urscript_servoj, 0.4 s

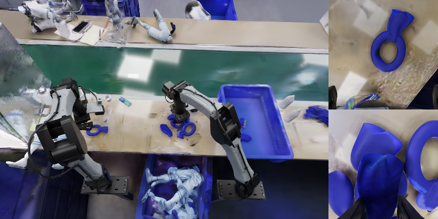R joints 40 137 118 -77 1 101, 337 -29 46, -7 -8 -99, -87 -48 10, 33. L joints 23 97 75 -67 0 89, 280 430 114, 0 1 -100, -91 -40 -1, 97. Camera -107 48 922, 50 1 -87, 3 -100 1
servoj([0.6962, 2.3932, 2.0523, -1.3355, 0.0107, 1.7698]) # right
rq_move(170) # right
servoj([0.3995, 1.6957, 1.3023, -1.1715, -0.0057, 1.5562]) # left
rq_move(3) # left

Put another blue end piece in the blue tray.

servoj([0.6507, 2.2904, 2.1445, -1.4831, 0.0148, 1.7161]) # right
rq_move(255) # right
rq_move(2) # left
